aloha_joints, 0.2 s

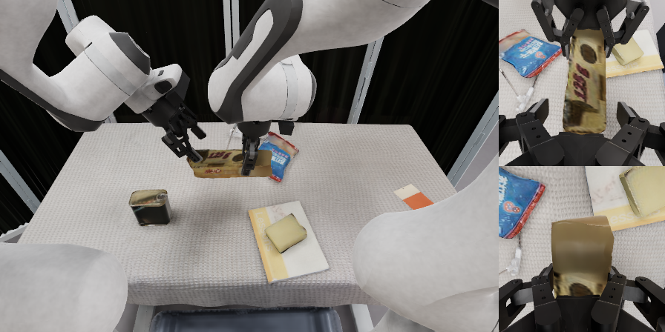R joints -28 3 56 -143 12 149 62, 420 0 155, 1 17 -98, -100 -2 -1, 54. L joints -2 -8 -5 -147 -47 131 73, 422 109 204, -1 -54 -84, -100 0 1, 81. Camera -141 -16 669, 73 1 -69, 0 -100 -2
[-0.029, -0.147, -0.083, -2.571, -0.824, 2.293, 1.278, 0.95, -0.483, 0.044, 0.980, -2.502, 0.217, 2.607, 1.081, 0.64]

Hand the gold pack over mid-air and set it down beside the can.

[-0.030, -0.188, -0.084, -2.600, -0.814, 2.310, 1.247, 0.95, -0.484, 0.058, 0.977, -2.478, 0.203, 2.579, 1.084, 0.34]
